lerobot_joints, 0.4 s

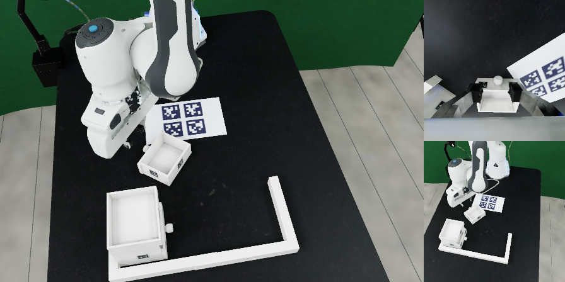R joints 7 15 -19 -156 57 169 -75, 347 -139 80, 7 5 -100, -78 62 -2, 39. Camera 853 -56 776, -54 11 -83, 19 98 0
{"j1.pos": 6.8, "j2.pos": 15.1, "j3.pos": -19.4, "j4.pos": -155.6, "j5.pos": 56.5, "j6.pos": 169.3, "j7.pos": -75.1, "grip.pos": 49}

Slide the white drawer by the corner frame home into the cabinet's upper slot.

{"j1.pos": 6.9, "j2.pos": 14.9, "j3.pos": -18.7, "j4.pos": -155.8, "j5.pos": 57.6, "j6.pos": 168.0, "j7.pos": -75.4, "grip.pos": 50}
